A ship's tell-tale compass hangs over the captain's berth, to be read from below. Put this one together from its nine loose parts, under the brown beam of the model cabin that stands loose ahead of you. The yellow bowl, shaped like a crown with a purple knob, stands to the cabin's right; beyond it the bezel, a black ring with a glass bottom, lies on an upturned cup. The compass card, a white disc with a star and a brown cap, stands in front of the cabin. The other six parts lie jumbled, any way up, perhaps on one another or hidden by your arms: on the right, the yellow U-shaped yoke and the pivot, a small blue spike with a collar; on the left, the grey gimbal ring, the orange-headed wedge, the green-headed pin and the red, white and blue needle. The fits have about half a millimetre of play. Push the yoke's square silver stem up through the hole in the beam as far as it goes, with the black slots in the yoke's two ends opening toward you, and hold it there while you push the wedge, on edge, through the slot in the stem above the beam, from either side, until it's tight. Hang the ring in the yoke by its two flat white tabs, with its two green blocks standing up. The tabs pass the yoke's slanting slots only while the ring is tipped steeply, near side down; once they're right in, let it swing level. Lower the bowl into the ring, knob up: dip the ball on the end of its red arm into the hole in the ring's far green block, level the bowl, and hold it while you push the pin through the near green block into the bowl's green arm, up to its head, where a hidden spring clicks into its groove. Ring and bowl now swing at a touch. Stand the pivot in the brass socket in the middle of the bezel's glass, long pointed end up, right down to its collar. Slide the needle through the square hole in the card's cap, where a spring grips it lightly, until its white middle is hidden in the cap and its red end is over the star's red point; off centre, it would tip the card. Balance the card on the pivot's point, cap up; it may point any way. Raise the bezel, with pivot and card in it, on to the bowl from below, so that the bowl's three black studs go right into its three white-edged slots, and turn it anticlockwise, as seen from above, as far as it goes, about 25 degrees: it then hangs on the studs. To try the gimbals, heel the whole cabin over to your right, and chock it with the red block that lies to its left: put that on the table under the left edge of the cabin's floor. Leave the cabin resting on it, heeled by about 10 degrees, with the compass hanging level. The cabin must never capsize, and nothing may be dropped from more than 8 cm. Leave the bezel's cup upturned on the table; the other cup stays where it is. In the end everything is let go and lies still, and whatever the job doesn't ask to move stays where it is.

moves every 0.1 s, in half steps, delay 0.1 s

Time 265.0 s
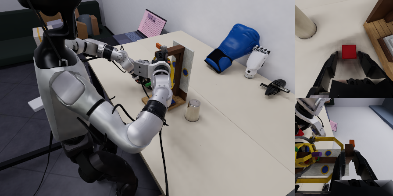C541 R513582411502499600502400499018e495592322 L507645445563576513522499403050e439591445

R499500502500500500483
L500500500500500500460
L500500500500498500460
L500500500500498500463
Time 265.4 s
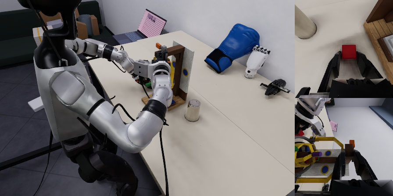C541 R513582411502499600502400499018e495592323 L507645445563576513522499403034e439591445

L501500498500500500469
L502500496500500500469
L501500498500500500469
hold
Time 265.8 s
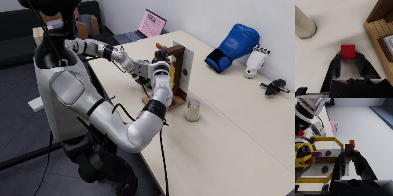C541 R513582411502499600502400499018e495592323 L507645445563576514523499403031e439591445

hold
L500490500
L500482500
L500476500
L504476505
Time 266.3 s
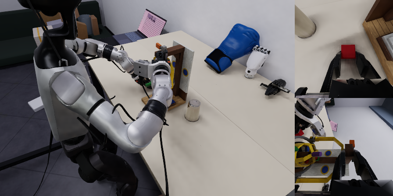C541 R513582411502499600502400499018e495592323 L506645444562577513522499403031e439590446

L507474504
L509472505
L509470505
L509468505
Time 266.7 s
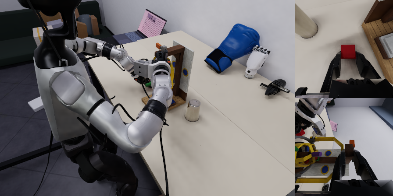C541 R513582411502499600502400499018e495592323 L506643444562577513523499403031e438589446

L509474505e498502499
L509480505e498504499
L509486505
L500496504
